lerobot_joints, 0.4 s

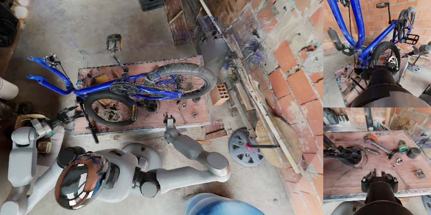R joints -136 -32 64 126 109 -1 37, 460 -194 42, 62 19 -76, 31 -95 0, 25. L joints 155 -66 -130 -134 -75 26 54, 257 359 335, 80 -44 -42, -48 -88 0, 49. Camera 165 -231 1269, 27 9 -96, 30 -96 -1
{"right_j1.pos": -136.4, "right_j2.pos": -32.4, "right_j3.pos": 64.1, "right_j4.pos": 125.7, "right_j5.pos": 109.3, "right_j6.pos": -1.3, "right_j7.pos": 37.2, "right_grip.pos": 25, "left_j1.pos": 155.0, "left_j2.pos": -66.0, "left_j3.pos": -129.8, "left_j4.pos": -134.3, "left_j5.pos": -74.7, "left_j6.pos": 26.0, "left_j7.pos": 54.5, "left_grip.pos": 49}

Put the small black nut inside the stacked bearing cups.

{"right_j1.pos": -138.5, "right_j2.pos": -34.4, "right_j3.pos": 64.9, "right_j4.pos": 129.3, "right_j5.pos": 109.4, "right_j6.pos": 1.8, "right_j7.pos": 41.7, "right_grip.pos": 26, "left_j1.pos": 155.0, "left_j2.pos": -66.0, "left_j3.pos": -129.8, "left_j4.pos": -134.3, "left_j5.pos": -74.7, "left_j6.pos": 26.0, "left_j7.pos": 54.5, "left_grip.pos": 49}
